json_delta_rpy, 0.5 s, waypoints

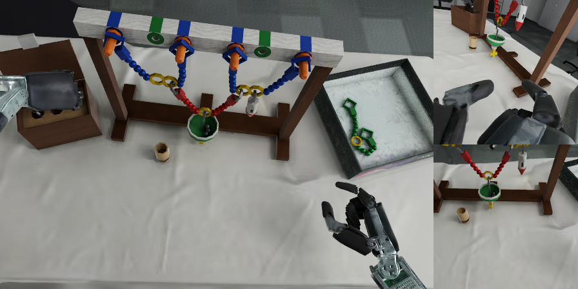R 323 -263 147, 66 72 -21, 75 -61 25, 37, tips 9 13 127, 9 78 144, -2 35 87, -18 32 83, -36 29 82. L 538 271 114, 45 -4 -89, 4 -100 7, 4, tips -8 18 126, -4 56 141, 4 33 85, 21 31 80, 37 31 78. Camera 154 1 757, 40 -7 -91, -1 -100 7

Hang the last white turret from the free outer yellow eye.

{"right": {"position": {"x": -0.1, "y": 0.1, "z": -0.1}, "rotation": {"roll": 0.0, "pitch": 0.0, "yaw": 0.1}, "grip": 0.41, "thumb": {"thumb_x": 0.0, "thumb_y": 0.6, "thumb_z": 0.0}, "little": {"little_x": 0.0, "little_y": 0.0, "little_z": -0.1}}, "left": {"position": {"x": 1.5, "y": 0.5, "z": 18.6}, "rotation": {"roll": -0.1, "pitch": -0.5, "yaw": 0.2}, "grip": 0.00, "thumb": {"thumb_x": 0.0, "thumb_y": -0.1, "thumb_z": 0.0}, "index": {"index_x": 0.0, "index_y": 0.1, "index_z": 0.1}, "middle": {"middle_x": 0.0, "middle_y": 0.1, "middle_z": -0.2}, "little": {"little_x": 0.0, "little_y": 0.0, "little_z": -0.1}}}
